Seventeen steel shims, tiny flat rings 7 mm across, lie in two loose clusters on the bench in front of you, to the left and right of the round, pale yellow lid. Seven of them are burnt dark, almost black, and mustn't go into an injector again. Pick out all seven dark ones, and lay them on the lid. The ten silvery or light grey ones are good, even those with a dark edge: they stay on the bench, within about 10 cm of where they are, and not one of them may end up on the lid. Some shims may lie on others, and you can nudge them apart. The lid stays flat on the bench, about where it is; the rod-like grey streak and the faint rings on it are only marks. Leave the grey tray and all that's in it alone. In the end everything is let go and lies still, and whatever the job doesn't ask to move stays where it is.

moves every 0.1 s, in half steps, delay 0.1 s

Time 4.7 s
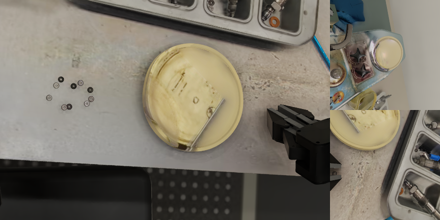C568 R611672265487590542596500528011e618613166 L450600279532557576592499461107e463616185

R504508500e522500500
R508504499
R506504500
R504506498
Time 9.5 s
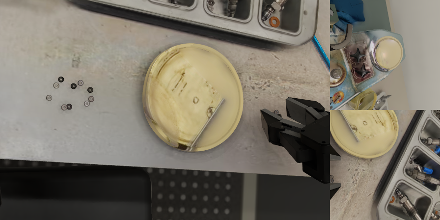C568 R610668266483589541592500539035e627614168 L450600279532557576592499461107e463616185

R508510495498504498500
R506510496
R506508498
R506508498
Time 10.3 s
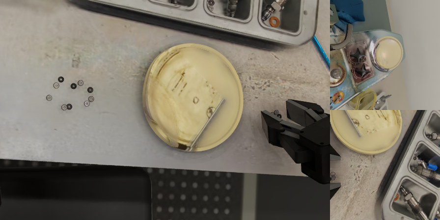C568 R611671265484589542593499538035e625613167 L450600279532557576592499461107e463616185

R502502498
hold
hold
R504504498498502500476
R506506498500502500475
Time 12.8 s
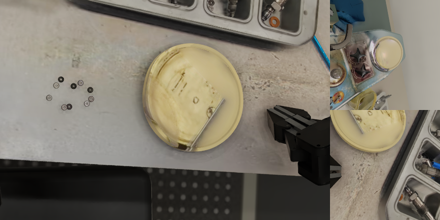C568 R612673265483589542593500537005e627612166 L450600279532557576592499461107e463616185

hold
R502492498500502500506
R502484498
R480458504500484500500
R461438509500466500500
R469452516504474500500
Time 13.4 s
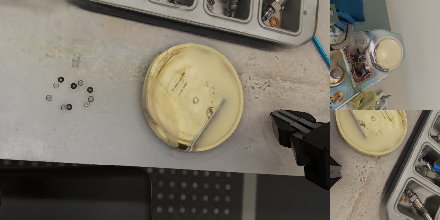C568 R611669264482591538591500542005e631612168 L450600279532557576592499461107e463616185

R487480513504490502500
R494496504
R498496504
R498496502
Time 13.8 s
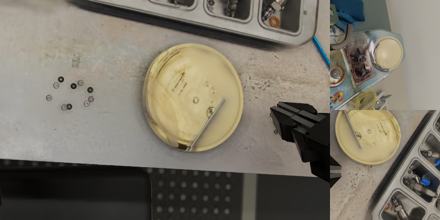C568 R608665265479590538587500549005e638614173 L450600279532557576592499461107e463616185

R496496502
R496498502
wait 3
R483498507502492502500e507504511
R444498524504474506500e532518546
R408504533505450508500e561528587
R404508530504438502500e577524616
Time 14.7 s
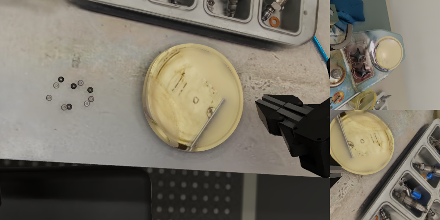C568 R597665269467588535576503565005e644616182 L450600279532557576592499461107e463616185

R429516516502438494500e580510624
R462520505499448490500e569496609
R490518505499468490500e544492571
R500508504502488494500e518496531
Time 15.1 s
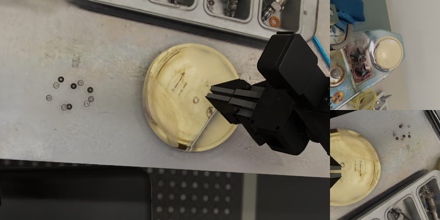C568 R587668270461589522551501586005e656618199 L450600279532557576592499461107e463616185

hold
hold
hold
hold
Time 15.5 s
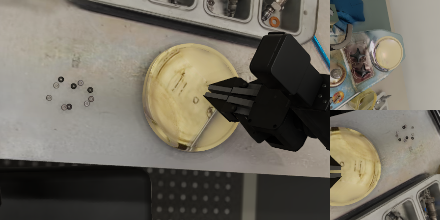C568 R587668270462590521548500588005e658617202 L450600279532557576592499461107e463616185

R502506500
R502512500
R502510498498500500514
R502504498498502500508
hold
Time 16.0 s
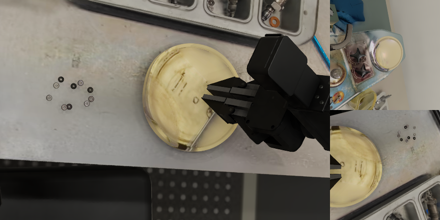C568 R587670270462590521548500588011e658617202 L450600279532557576592499461107e463616185

hold
hold
hold
R512476499500502500523
R524450496500504500523
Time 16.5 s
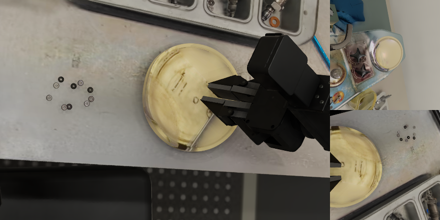C568 R588668270462590521549501587020e658617202 L450600279532557576592499461107e463616185

R516464501502502500515
R504488502
hold
hold
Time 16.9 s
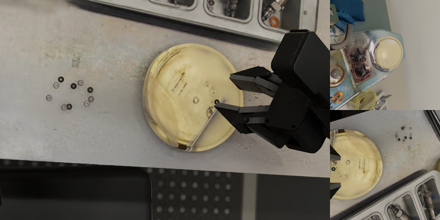C568 R590663270462590522550500587035e660615202 L450600279532557576592499461107e463616185

R506504500e502498496
R516510499500502500500e502492478
R534518499498506502500e503484456
R550524494498508502500e505476437
R567530491498508500500e506466427
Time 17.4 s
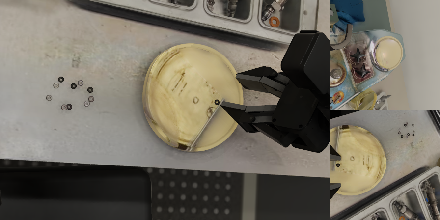C568 R595666271461589524552500586035e661612195 L450600279532557576592499461107e463616185

R579530482498508498500e506460425
R582528477498508496500e507456431
R572522476498506496500e506462447
R549514482e503474468
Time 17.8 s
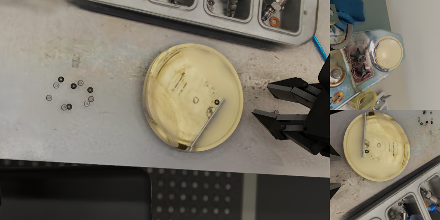C568 R610670268463589525555499584035e662606183 L450600279532557576592499461107e463616185

R521506490e501490488
R506502496
hold
hold
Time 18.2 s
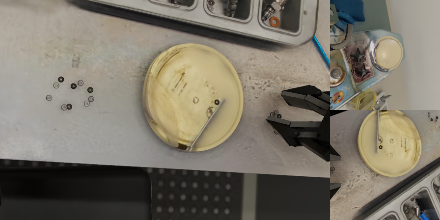C568 R613671267464590525555499583035e662603180 L450600279532557576592499461107e463616185

hold
hold
R500504498498500500475
R500508498498500500475
R500506500500500500484
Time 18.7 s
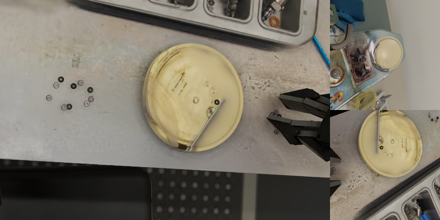C568 R613672266464590524556500583014e662603180 L450600279532557576592499461107e463616185

R498506500
R498508500
R498508498
R498506498
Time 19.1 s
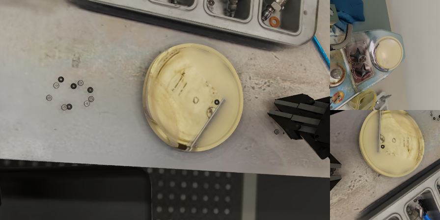C568 R613673266464590524556500583011e662603180 L450600279532557576592499461107e463616185

R498506500
R498504500
R498504498
R498504498
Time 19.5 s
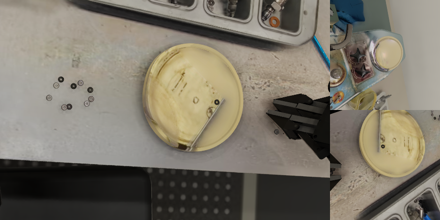C568 R613673267464590525555500583011e662603180 L450600279532557576592499461107e463616185

R500504498
R500504498
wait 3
R500504498500500498494
R500504498500500498494
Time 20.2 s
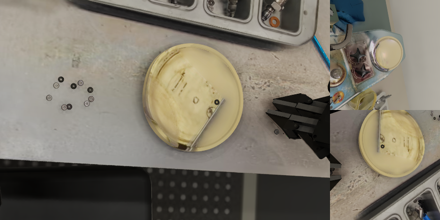C568 R613673267463590525555500583010e662603180 L450600279532557576592499461107e463616185

R500504498
R502504498
R502504498
R502504498
R502494498498500500506
R502484498
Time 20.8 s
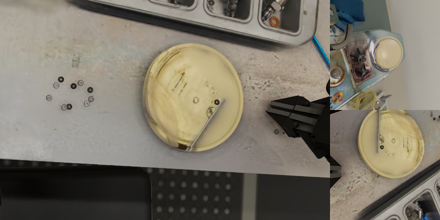C568 R612673266464590524555500583005e662603180 L450600279532557576592499461107e463616185

R484458501500488500500
R466436505502474500500
R475454508504482500500
R491484507504494498500
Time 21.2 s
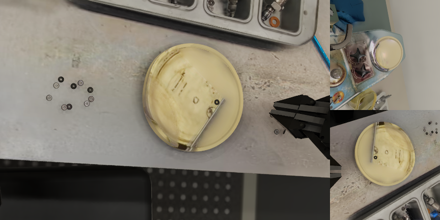C568 R609665266461590520547500588005e666602184 L450600279532557576592499461107e463616185

hold
R498496502
R500496502
hold
